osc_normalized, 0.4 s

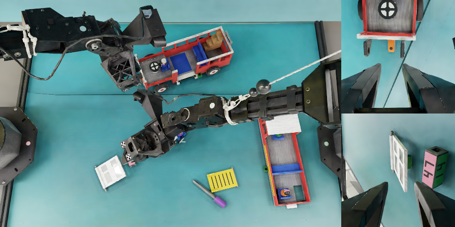R -38 119 57, -33 72 -61, 28 -54 -79, 28. L 173 110 151, 17 -22 -96, -93 -36 -9, 22. Camera -149 8 809, 29 1 -96, 0 -100 -1

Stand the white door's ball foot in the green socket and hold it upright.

[-0.024, 0.063, -0.061, -0.011, 0.045, 0.008, 0.09, 0.000, 0.000, 0.000, 0.000, 0.000, 0.000, 0.30]
